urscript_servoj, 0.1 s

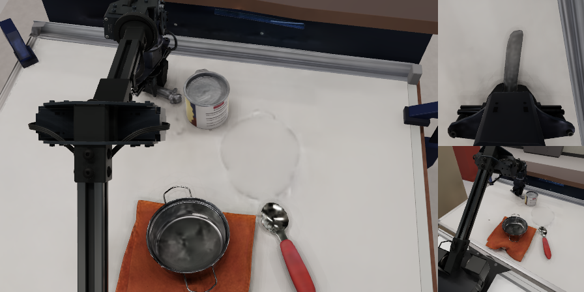R joints 8 54 -39 5 73 -68, 471 71 13, 3 5 -100, 95 -30 2, 17. Camera -21 -105 596, 56 9 -83, 15 -99 0
servoj([0.1377, 0.9350, -0.6731, 0.0895, 1.2707, -1.1922])
rq_move(179)

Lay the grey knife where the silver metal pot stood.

servoj([0.1432, 0.9443, -0.6758, 0.0896, 1.2669, -1.1887])
rq_move(255)
